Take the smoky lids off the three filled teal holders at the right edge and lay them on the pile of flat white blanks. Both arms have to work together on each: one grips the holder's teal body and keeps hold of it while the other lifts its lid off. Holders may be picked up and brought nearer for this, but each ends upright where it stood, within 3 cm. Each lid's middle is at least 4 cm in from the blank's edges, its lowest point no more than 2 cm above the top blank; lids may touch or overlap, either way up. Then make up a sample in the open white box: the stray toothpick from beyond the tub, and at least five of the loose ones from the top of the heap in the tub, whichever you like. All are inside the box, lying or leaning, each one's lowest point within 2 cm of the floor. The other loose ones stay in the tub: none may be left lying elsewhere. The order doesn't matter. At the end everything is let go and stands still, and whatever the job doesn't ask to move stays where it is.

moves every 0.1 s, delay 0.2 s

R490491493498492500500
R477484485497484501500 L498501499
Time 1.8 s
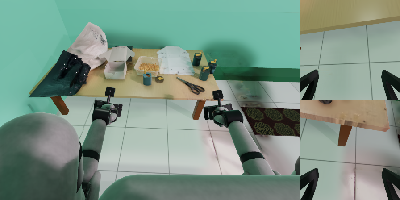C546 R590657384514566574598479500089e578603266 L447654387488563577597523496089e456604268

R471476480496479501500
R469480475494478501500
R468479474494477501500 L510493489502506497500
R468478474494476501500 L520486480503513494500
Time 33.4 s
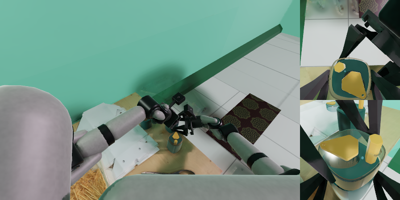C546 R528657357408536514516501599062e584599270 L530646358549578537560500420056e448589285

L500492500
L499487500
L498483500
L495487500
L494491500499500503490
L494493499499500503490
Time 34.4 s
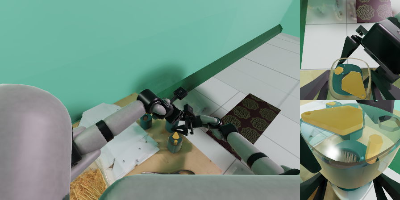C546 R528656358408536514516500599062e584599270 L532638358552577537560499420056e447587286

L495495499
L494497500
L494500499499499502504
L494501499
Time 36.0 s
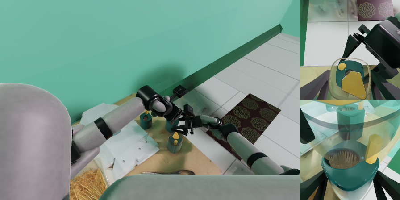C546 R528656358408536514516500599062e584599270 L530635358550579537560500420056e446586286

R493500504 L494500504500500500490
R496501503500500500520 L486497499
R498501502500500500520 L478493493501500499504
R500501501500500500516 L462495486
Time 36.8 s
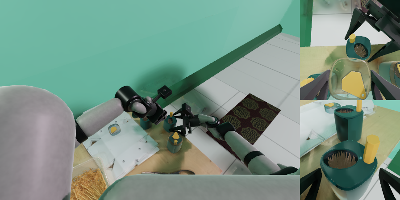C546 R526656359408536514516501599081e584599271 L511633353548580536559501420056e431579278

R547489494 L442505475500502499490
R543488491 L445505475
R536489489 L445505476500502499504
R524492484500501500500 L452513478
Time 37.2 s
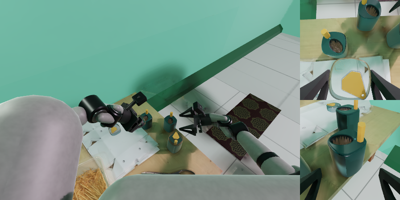C546 R540652358408536515516500599081e590597268 L487634345549579536558501419055e415565266

R516496479500503499500 L457521480500502500490
R506502468499505499500 L465533482
R501506460498507500500 L464543484501501499504
R497508450498508500500 L475541486
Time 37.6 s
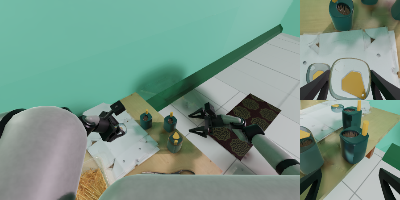C546 R548648351408535517518499598081e597594259 L468639338550579535557500418055e408551259

R495510445498508499500 L482536488500501498490
R495509450498507499505 L494524496
R496508459497506500505 L501518500502501498504
R499505478498503500500 L506511501503501498500
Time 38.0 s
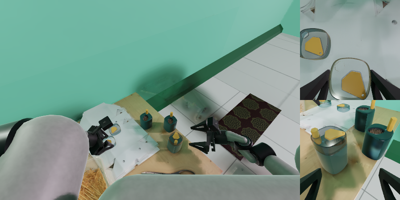C546 R545649334411535528529498596082e605592242 L456655332550580533557499418056e408555257

R500503491 L505508501502501498490
L504503501502501498524
L503500501502501498524
R502499501 L503500500502501498517
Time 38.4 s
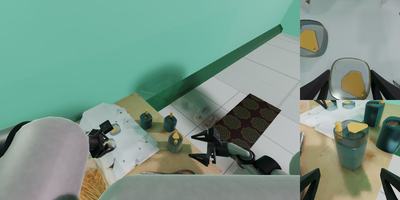C546 R544651325412536530532501595085e607590234 L456660333550580534557499418059e409560256

R502499501 L503500499
L504500498
L503500498
L502501499
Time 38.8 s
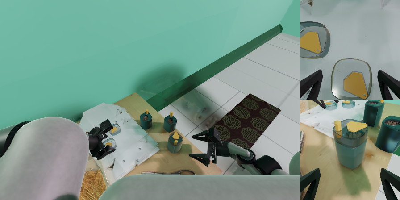C546 R545651326412536530533500595085e607589234 L456659333550579535557500418078e409560256

hold
hold
hold
L498488498
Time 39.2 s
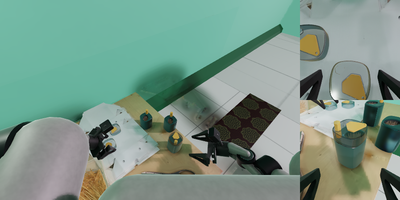C546 R545651326412536530533500594085e607589234 L457659333552578535556500417079e409560256

L497476497
L502461496
L509449500
L521451496
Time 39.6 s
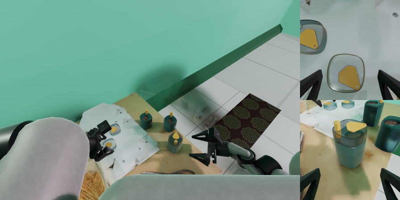C546 R545651326412536530533500594085e607589235 L456655330551579534557499418079e408554256

L529456492
L543463487500499501500
L545468486498498503500
L554474492499498501500
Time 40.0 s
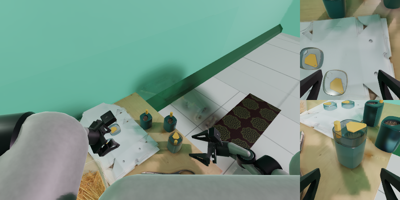C546 R545651326412536530533500595085e607589235 L467637327553577536556500417079e407541257

L559480498
L564488502499499500500
L566490508
L567490513502500499500e531565530
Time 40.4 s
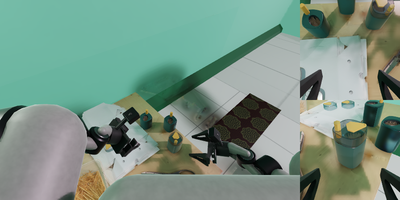C546 R545651326412536530533500595085e607589235 L488630323550579536559499419079e409548259

L567494509e540558533
L555499512500500501504
L550499512501500500505
R489506504 L537514507
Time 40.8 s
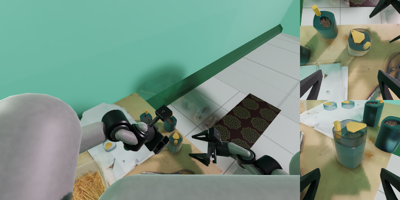C546 R545651326412536530533500595085e607590235 L514629326550578537560499420079e421574268

R478512508 L527524507
R470514510 L514530505e523525495
R470513512 L510527505e519524490
R472508513 L505527501
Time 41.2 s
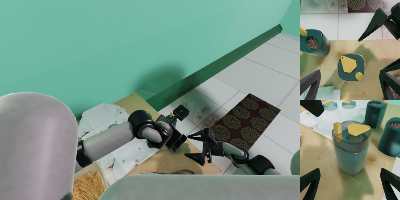C546 R539653327412536530532500595085e604593236 L528636331550578538560501420083e434587273

R474505511 L501526500
R486504507 L503511501
R495503503 L503500501e505506495
R501504500 L503495502e504505496
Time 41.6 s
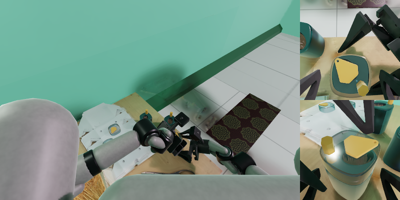C546 R529655331411535531532500595085e598598239 L529647331549579537560501420083e439593270

R500503500 L501497500
R500503500 L501496501
R500503500 L501496500
R500503500 L500497500
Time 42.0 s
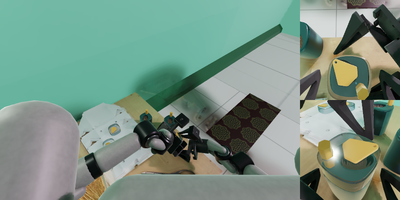C546 R528656332412535531533500595085e597599240 L530648331549578538560500420083e439594269

R499502499
hold
hold
hold
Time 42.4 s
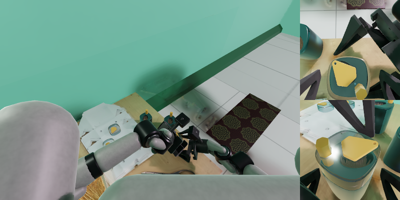C546 R528656332412536531533500594085e597599240 L530647331550578538560500420083e440594269

hold
R500500500500500500460 L500500500500500500465
R500500500500500500460 L500500500500500500465
R500500500500500500475 L500500500500500500479
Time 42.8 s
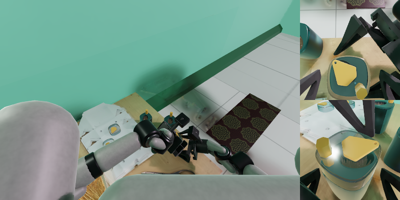C546 R528656332412536530533500594078e597599240 L530647331550578537560500420076e440594269

R500500500500500500485 L500500500500500500493e506509491
R500500500500500500485 L500500500500500500493e507511489
R500500500500500500485 L501501498500500500493
L500497499
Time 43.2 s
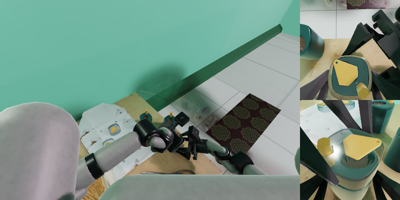C546 R528656332412536531533500594061e597599240 L530646332550578537560500420056e440595268

L499492501
L499485501e506508493
L498482502e507509492
L499484502
